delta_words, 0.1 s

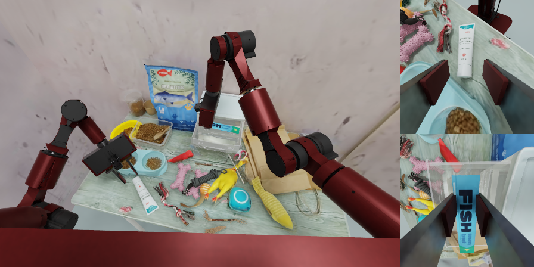R 22 528 466, -6 100 2, 23 -1 97, 23. L -275 654 320, 44 81 -39, -80 16 -58, 45. Base. Head 0 52. Camera 725, -1 78 62, 100 1 0

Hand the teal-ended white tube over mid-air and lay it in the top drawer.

R down 2 away 1 tipaway 0 close 11 L right 1 down 1 tipaway 0 open 1 B500500500 E500500
